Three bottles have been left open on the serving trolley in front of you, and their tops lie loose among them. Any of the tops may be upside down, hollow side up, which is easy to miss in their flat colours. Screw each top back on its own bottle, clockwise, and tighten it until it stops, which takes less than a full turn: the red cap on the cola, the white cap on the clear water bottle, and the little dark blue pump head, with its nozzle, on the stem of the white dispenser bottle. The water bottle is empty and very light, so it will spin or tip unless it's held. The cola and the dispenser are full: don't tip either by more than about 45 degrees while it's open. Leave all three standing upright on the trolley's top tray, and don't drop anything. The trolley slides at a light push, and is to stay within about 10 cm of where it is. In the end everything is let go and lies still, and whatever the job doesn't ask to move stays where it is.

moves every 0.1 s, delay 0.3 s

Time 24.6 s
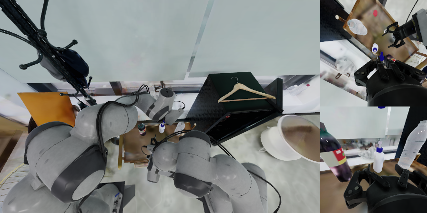C559 R519743322517526595598500482088e541610259 L520701336499600500433499426021e452578257

R499498499 L506507510500457498490
R500498499 L507506509500474498490
R501498500 L506506508499488498490
R501498500 L505506508499495498490
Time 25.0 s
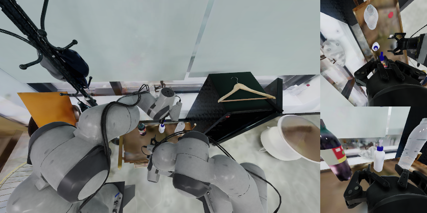C559 R518744322517526595598500483088e540612258 L519702337498600500476500403021e454579257

R501498500 L505506508499497498490
R501498500 L505506509
R501498500 L505506508
R501498500 L505506506
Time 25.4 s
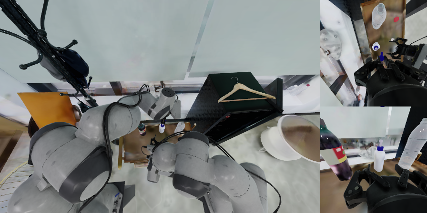C559 R518744322517526595599500483088e540612258 L520702338498600500491500400021e455579257

R501498500 L504505504
R501498500 L503503502
R501498500
R502499499
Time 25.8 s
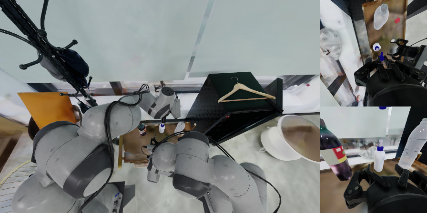C559 R518744322517526595599500483088e540612258 L521703339499600500493500400021e455580258

R502499499 L500498500
R502499499 L499498500
R502499499 L499498500
R502500499 L499499499
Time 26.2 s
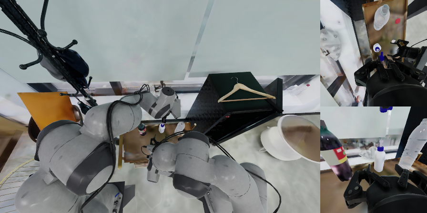C559 R518744322517526595599500483088e540611258 L521704340499600499493499400021e456581259

R502500499 L499499499
R502500499 L499499499
L499499499
L499499499
L498499499
L498499499
L498499499
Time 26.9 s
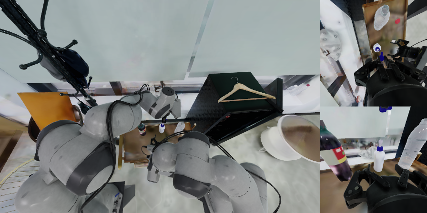C559 R518744322517526595598500483088e540611258 L521703340500600499493499400021e456581259

L498499499
L498500498
L498500499
L498500499
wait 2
